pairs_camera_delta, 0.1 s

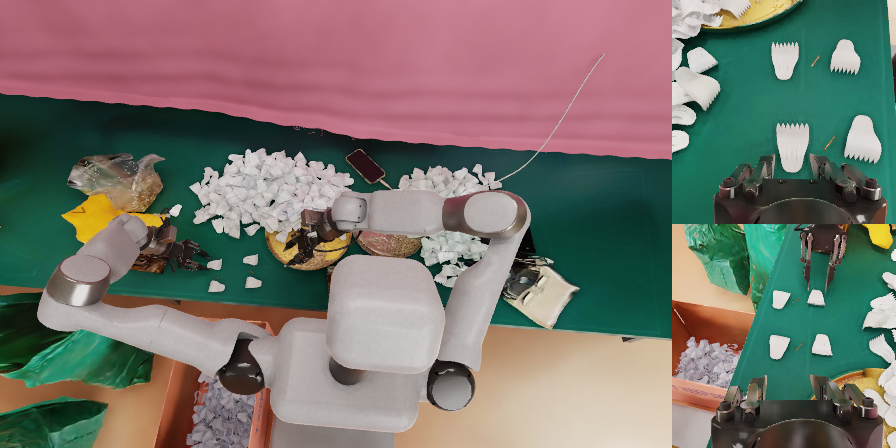R -148 99 1171, -62 45 64, -17 -88 45, 46. L -418 130 1296, 49 37 79, 7 88 -46, 37. Camera 1236, 2 -46 -89

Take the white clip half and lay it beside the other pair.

R: position x=+0 y=+0 z=+0 rotation rx=+0.1 ry=+0.0 rz=-0.1 grip=+1 | L: position x=-2 y=-11 z=-19 rotation rx=+0.3 ry=-0.1 rz=+0.1 grip=+4
